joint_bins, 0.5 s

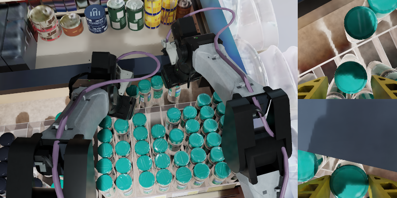R joints 6 145 124 -51 -3 -7, 558 -105 124, 32 9 -94, 25 -97 -1, 41. L joints -10 123 87 -30 6 14, 484 79 134, 37 -17 -91, -42 -91 0, 50. Camera 106 43 801, 50 -7 -86, -14 -99 0

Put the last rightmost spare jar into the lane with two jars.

130 121 166 91 133 144 75 142 112 129 110 133 140 134
